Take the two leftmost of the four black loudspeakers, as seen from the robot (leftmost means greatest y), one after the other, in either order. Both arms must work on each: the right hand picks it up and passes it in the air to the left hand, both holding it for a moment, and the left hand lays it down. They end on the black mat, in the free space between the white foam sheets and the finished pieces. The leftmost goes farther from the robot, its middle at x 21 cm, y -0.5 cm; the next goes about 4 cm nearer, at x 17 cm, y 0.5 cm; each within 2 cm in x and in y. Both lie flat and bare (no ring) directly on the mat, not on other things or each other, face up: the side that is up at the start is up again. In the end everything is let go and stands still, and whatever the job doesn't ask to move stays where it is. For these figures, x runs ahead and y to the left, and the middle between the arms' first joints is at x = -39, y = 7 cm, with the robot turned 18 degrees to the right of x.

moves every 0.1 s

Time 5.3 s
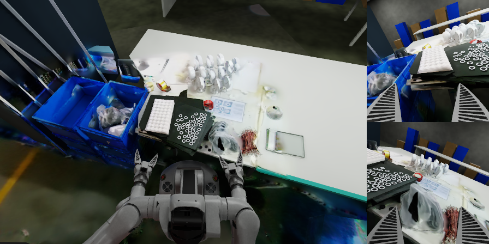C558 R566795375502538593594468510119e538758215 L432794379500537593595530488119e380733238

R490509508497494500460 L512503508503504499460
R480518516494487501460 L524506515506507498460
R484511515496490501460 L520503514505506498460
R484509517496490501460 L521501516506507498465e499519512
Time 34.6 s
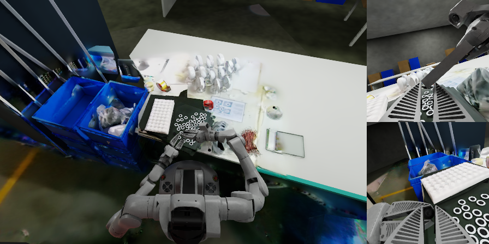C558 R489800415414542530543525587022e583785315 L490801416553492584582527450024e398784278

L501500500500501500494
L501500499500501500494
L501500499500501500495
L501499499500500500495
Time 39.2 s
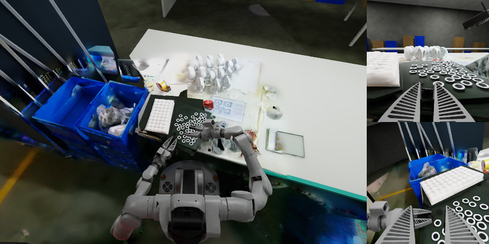C558 R497792416414542530543525587064e588781317 L473827421547512587588500452029e403786273

L500498502
L500497502
L500497501
L500498501
L500492501
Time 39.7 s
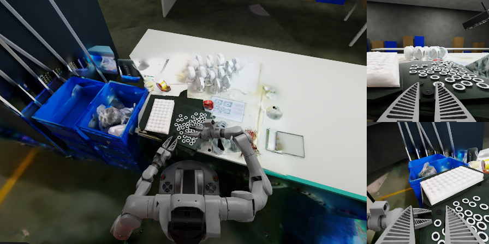C558 R497792416414542530543525587064e588781317 L473826422548511587588500452031e402786273

L500486500
L490479488500499500510
L482476474499499500510
L480476466499500500530
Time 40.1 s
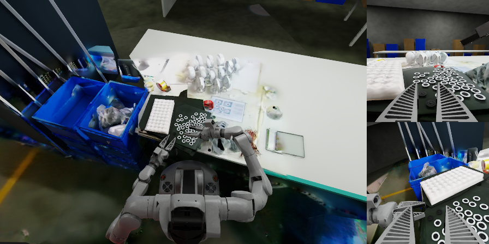C558 R497792416414542530543525587064e588781317 L468815417547509588588501453045e398782267

L481478464498501500525
L490490476498501500515
L500502487
L501505496
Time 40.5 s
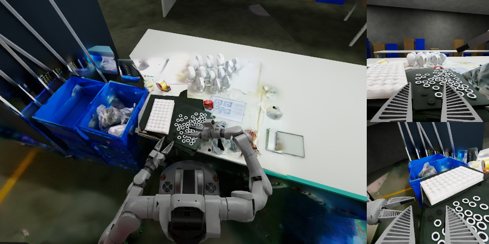C558 R497792416414542530543525587064e588781317 L464810410547510588588500453064e394776259

L501503498
L500502498
L500502498
hold
hold
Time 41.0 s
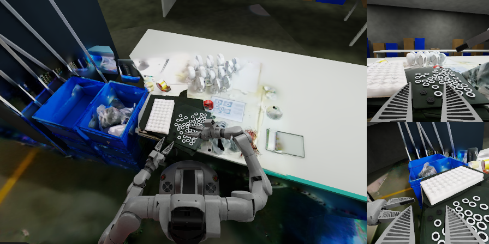C558 R497792416414542530543525587064e588781317 L464811409547510587588500452064e394776259

hold
hold
hold
hold
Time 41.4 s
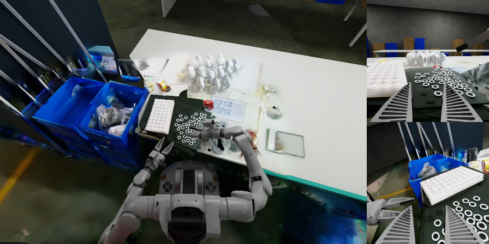C558 R497792416414542530543525587064e588781317 L464811409547511587588500452064e394776259

hold
hold
hold
hold
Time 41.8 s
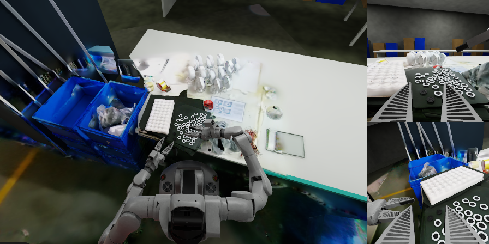C558 R497792416414542530543525587064e588781317 L464811409547511587588500452064e394776259

hold
hold
hold
hold
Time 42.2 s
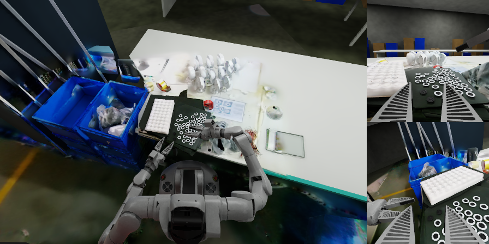C558 R497792416414542530543525587064e588781317 L464811409547511587588500452064e394776259

done
